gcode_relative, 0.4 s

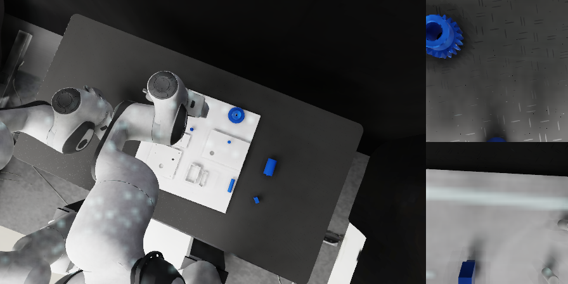R 558 32 76, 2 0 -100, 5 -100 0, 49. L 439 248 33, -1 -2 -100, -64 -77 2, 37. Camera 448 -132 910, 4 2 -100, 35 -94 0

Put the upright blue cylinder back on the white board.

T1 G91 G1 X-28.9 Y-49.8 Z1.2 A-0.1 B0.0 C4.7 S60.3
T2 G91 G1 X0.3 Y0.0 Z-0.1 A0.0 B0.0 C0.0 S39.6
